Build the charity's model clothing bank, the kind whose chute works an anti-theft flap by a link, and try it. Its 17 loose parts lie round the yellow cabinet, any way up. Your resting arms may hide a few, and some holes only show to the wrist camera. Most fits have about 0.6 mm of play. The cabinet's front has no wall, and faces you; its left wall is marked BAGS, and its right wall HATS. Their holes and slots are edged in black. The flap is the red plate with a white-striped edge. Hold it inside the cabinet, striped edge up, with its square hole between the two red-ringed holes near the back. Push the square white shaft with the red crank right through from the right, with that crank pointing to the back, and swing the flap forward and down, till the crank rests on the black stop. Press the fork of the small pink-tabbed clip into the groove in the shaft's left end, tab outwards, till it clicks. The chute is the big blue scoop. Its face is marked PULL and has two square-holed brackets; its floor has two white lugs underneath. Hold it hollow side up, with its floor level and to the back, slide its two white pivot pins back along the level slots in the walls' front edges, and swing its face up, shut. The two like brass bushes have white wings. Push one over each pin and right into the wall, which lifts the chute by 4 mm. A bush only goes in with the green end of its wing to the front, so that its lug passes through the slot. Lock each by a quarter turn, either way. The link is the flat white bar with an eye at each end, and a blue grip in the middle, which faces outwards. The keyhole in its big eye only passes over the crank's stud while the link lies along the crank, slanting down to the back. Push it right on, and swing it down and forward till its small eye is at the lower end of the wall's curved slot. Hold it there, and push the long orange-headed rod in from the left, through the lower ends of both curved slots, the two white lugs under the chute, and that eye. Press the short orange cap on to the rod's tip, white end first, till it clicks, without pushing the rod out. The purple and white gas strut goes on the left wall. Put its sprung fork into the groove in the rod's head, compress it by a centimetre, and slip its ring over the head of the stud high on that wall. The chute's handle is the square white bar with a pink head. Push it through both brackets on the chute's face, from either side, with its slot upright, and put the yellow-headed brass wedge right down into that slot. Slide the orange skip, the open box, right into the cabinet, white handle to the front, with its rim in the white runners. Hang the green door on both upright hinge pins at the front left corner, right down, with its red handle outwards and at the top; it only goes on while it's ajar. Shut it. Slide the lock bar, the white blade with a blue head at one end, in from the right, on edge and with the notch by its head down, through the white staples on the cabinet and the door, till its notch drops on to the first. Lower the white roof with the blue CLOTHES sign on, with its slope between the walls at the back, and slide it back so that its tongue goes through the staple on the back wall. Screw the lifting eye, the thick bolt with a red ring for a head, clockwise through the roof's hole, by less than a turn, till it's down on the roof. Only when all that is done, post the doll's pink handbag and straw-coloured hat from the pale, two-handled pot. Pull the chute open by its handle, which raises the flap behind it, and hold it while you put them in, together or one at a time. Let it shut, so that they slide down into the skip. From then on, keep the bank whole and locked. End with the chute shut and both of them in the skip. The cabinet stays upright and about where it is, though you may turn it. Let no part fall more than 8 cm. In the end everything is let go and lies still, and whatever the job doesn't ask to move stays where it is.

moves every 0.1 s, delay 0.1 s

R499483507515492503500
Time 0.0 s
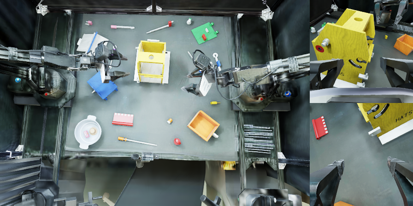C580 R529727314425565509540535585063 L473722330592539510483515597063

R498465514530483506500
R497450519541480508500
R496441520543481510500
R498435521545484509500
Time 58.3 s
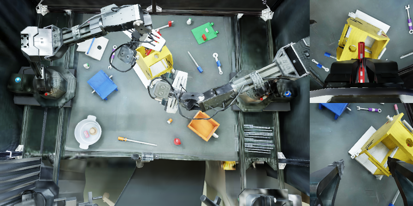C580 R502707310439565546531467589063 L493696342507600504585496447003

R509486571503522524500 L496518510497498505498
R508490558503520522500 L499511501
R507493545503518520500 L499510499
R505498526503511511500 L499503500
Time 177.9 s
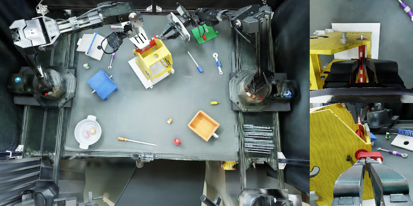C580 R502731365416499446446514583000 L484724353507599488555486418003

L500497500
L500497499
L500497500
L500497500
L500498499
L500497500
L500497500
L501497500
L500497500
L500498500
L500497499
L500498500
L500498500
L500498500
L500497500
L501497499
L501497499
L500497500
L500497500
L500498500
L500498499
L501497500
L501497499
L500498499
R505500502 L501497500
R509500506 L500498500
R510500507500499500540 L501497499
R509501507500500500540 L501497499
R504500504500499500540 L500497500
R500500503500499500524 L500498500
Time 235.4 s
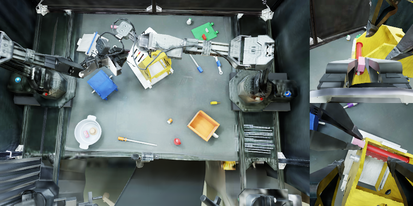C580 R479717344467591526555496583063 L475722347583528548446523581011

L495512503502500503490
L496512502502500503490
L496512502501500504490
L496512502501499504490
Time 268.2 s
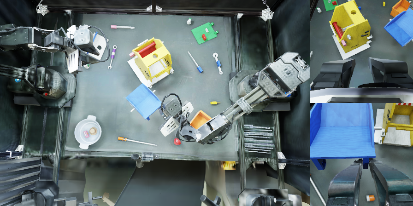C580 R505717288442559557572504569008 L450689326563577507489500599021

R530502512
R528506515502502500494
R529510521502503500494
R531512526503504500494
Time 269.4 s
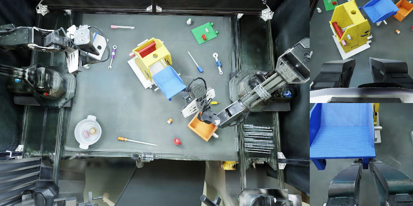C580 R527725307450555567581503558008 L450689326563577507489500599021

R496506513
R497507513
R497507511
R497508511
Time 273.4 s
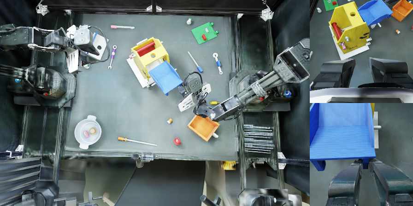C580 R524727313450554568582503558008 L450689326563577507489500599021

R499503496500505498493
R498503496500507497493
R497503496501508497493
R498503498501506497493
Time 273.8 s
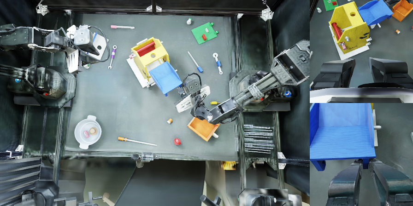C580 R524727312455556570585503552008 L450689326563577507489500599021

R499502499501503498493
R500502500
R500502500
R500503501
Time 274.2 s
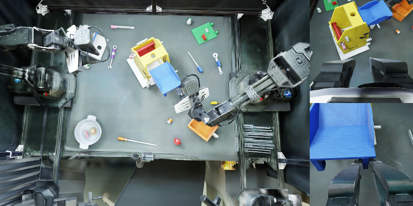C580 R524728311459556572587502549008 L450689326563577507489500599021

R499502501
R499502500
R500503501
R500502501
R500503501
R500502501
R500502501
R500503501
R499502500
R499502501
R500502501
R500502501
R500502501
R500502501
R500502501
R500502501
R500502501
R500502501
R500502501
hold
R497502502
R495502504
R494502504501499500493
R494501506
R495502507
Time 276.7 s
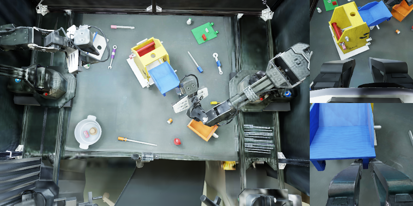C580 R522728312459556572587501549008 L450689326563577507489500599021

R495503508
R496504508
R496506508
R497506507
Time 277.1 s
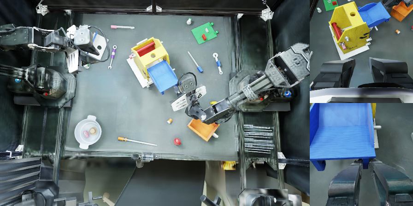C580 R521728314458556572587502549008 L450689326563577507489500599020

R497506507
R498507508
R499508508
R500509508
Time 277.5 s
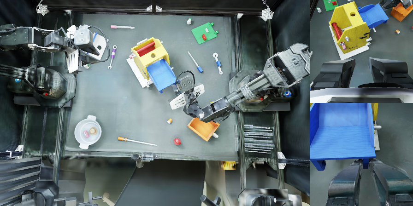C580 R519729315458556572587502550008 L450689326563577507489500599020

R500510507
R500510507
R501508506
R502506504
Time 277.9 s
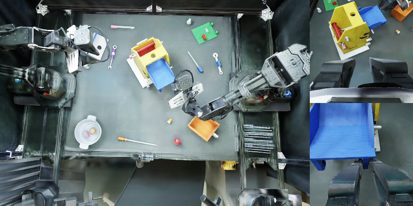C580 R518731317458556572587502550008 L450689326563577507489500599020

R502504502
R502504503
R502503502
R501502502
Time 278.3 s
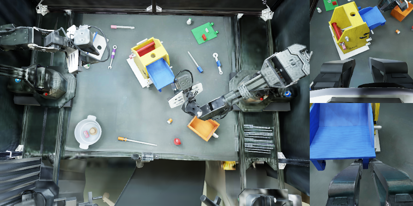C580 R518732317458556572587501550008 L450689326563577507489500599020

R502503502
R502503502
R502503502
R502503502
R502502503
R502503502
R502502502
R502502502
R502502502
R502503502
R502502502
R502502502
R502503502
R502502502
R501502501
R501501501
R501501501
R501501501
R501501502
R500502503
R500503506
R499503508
R497502508
R498502508
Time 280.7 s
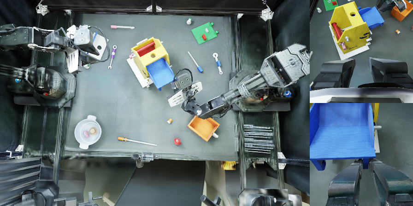C580 R518733319458555572587501550008 L450689326563577507489500599020

R497501507
R498501507
R497501508
R497501509
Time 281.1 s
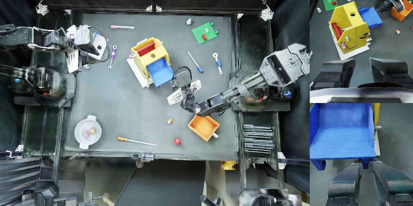C580 R517732321458555572587502550008 L450689326563577507489500599020

R497501510
R497501508
R496501507
R498502505
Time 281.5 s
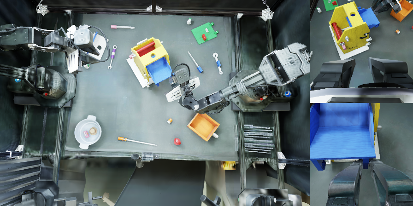C580 R516733324458555572587501549008 L450689326563577507489500599020

R498501502
hold
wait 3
R499496500496499497494
R499494499491499494494
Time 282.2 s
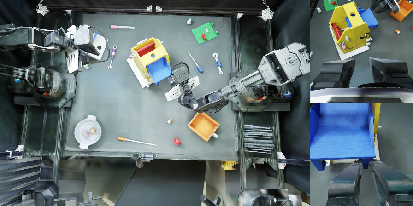C580 R515733325459556572587500550008 L450689326563577507489500599020

R499494499489500495494
R499493499488500495493
R499492500487500495493
R499493499488501495493
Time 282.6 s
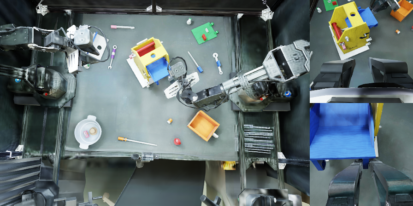C580 R515731325462566565586499551008 L450689326563577507489500599020

R499494498488501495493
R499492499487501495493
R499493499488501495493
R499493499488502495493
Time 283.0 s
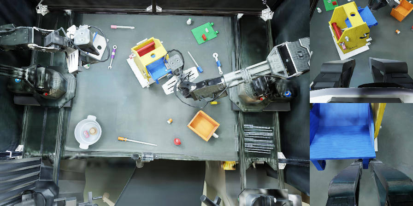C580 R515729326468577555586499552008 L450689326563577507489500599020

R498492499487502495493
R498492500489501496493
R498493500488501495493
R498492500487501495493
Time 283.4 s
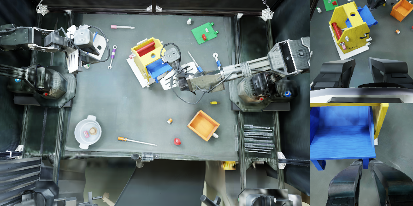C580 R515727326474585545586499551008 L450689326563577507489500599020

R497492500489501496493
R497493500489502495493
R496492501488502495493
R496493501489501495493
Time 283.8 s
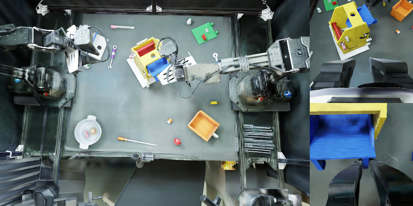C580 R515725327480592534586499551008 L450689326563577507489500599020

R496493501488501495493
R495492501487501495493
R496493501488501496493
R496494501489501495493
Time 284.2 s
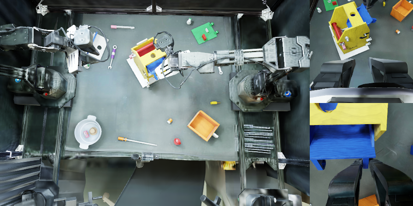C580 R514724328488597522586499551008 L450689326563577507489500599020

R496493502488501494493
R495493502489501495493
R495493502488501496493
R495494503488501495493
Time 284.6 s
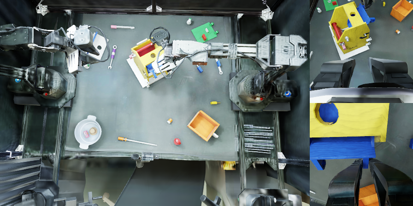C580 R514722329495599510586499551008 L450689326563577507489500599020

R496494502489501495493
R496495500493501498493
R497497499497501500493
R498497499
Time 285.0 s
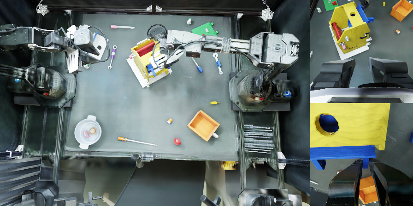C580 R513721330500600500587500550008 L450689326563577507489500599020

R498497499
R498498498
R498498499
R497498499
R498497499
R498498498
R498498499
R498498498
R498498499
R498497498
R498497499
R498497499
R498497499
R498498499
R498498499
R498498500
hold
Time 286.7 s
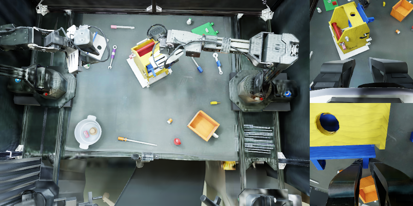C580 R513721329500600499587500550008 L450689326563577507489500599020

hold
R498499500
hold
R499499500500500500514
R499499500499500501508
R499499500500500501505
hold
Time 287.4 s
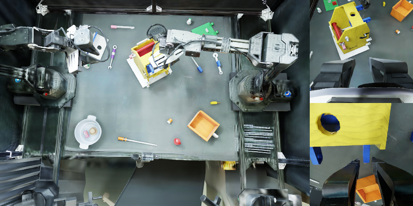C580 R513721330500600499587500550016 L450689326563577507489500599020

hold
hold
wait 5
R501487500
R501475500
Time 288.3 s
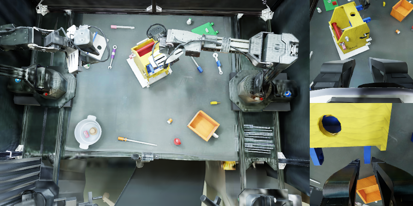C580 R512720330500600499587501550016 L450689326563577507489500599020

R500464500
R499461501
R499473500
R499485500
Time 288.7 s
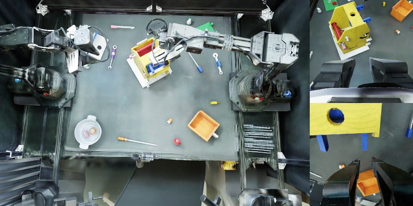C580 R513711330501600499587500550016 L450689326563577507489500599020

R499493501
R499495500
R499496501
R499496500
R499496501
R499495500
R500496501
R499496500
R499496500
R499496500
R499496500
R499496500
R499496501
R499496501
R499496500
R499496500
R499496500
R499496500
R499496501
R499495501
R499496500
R499496500
R499496501
R503490510502496499540
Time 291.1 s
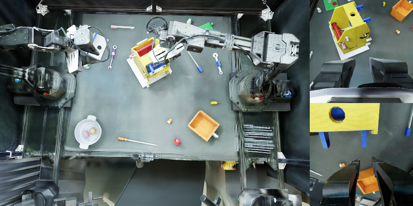C580 R513709330501600499587500550016 L450689326563577507489500599020

R507485519504492497540
R511487531505490496534
R513493538505491496515
R514497542505491495506
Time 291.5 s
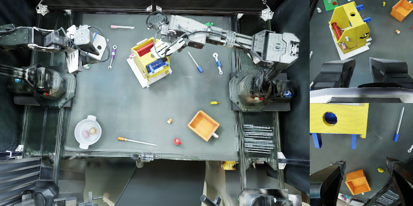C580 R516705336504600504581495558060 L450689326563577507489500599020

R509498530503495497500
R509503528503495497500
R510508531503493497500
R512512537504492496500
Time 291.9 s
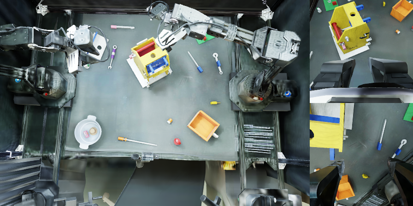C580 R520705347507599509575489565062 L450689326563577507489500599020

R512510529503496496500
R511514527502496496500
R512518529502494496500
R514521535503493496500
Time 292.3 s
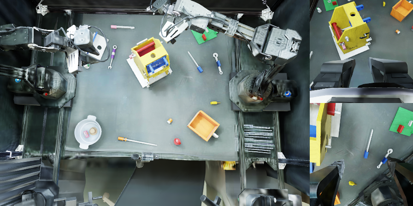C580 R523707358508599513570485570062 L450689326563577507489500599020

R512517527502496496500
R511519525502496496500
R512523527502494496500
R514526532502493496500
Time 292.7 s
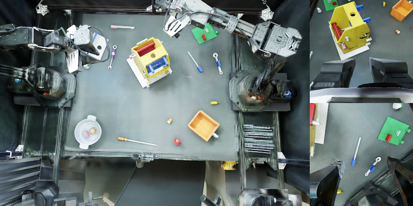C580 R527712368510598518564480574062 L450689326563577507489500599020

R511520525502496496500
R511521524502497496500
R511526525502495496500
R513530530502493496500
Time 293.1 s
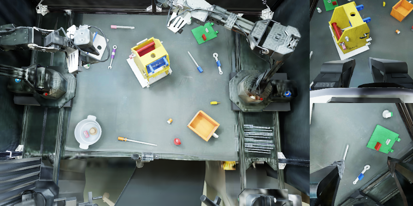C580 R531718377512597522559476577062 L450689326563577507489500599020

R511523523501496497500
R511524522501496497500
R511528523502494496500
R512533526502493496500
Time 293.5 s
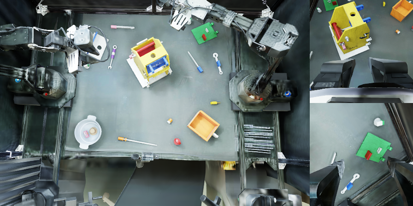C580 R534726386513596525553472580062 L450689326563577507489500599020

R511525520501496496500
R510526518502496496500
R509529516502495496500
R509529517502494497500
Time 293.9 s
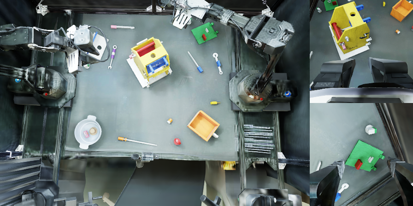C580 R537734393514595529547468582062 L450689326563577507489500599020

R510526515501495497500
R509520512500497497500
R506518508500498497500
R505517506500498498500
